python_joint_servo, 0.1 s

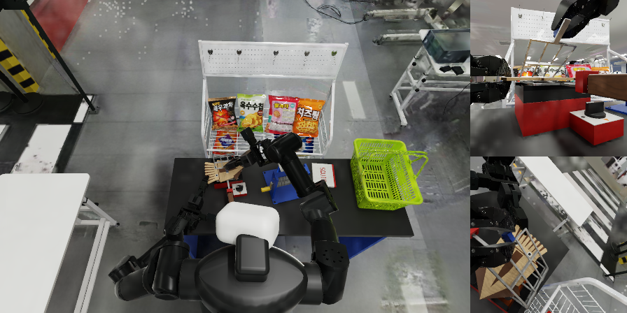R joints -59 -9 35 -80 -43 84 30, 523 101 203, 7 75 -66, 77 -46 -44, 19. L joints 6 47 -33 -103 -50 15 22, 507 199 101, 95 -32 0, 0 0 -100, 5. Camera -124 31 1322, 53 2 -85, 3 -100 -1
right.servo_j([-1.023, -0.165, 0.612, -1.402, -0.747, 1.459, 0.530])
right.gripper.move(0.019)
left.servo_j([0.103, 0.825, -0.580, -1.803, -0.873, 0.262, 0.383])
left.gripper.move(0.005)

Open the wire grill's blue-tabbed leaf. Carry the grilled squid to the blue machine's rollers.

right.servo_j([-1.055, -0.202, 0.666, -1.376, -0.885, 1.414, 0.449])
right.gripper.move(0.015)
left.servo_j([0.206, 0.888, -0.522, -1.863, -0.835, 0.300, 0.436])
left.gripper.move(0.000)
